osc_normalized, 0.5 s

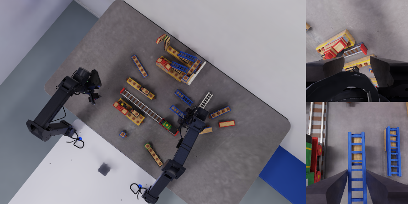R 485 -171 73, 7 45 -89, 100 -2 7, 31. L 290 271 185, 22 -35 -91, 55 81 -18, 46. Camera 296 -116 1526, 10 9 -99, 61 -79 -1

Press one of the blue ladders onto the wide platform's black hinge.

[-0.096, 0.356, 0.259, -0.142, -0.266, -0.058, 1.00, 0.148, -0.213, 0.014, -0.087, 0.099, 0.333, -0.04]
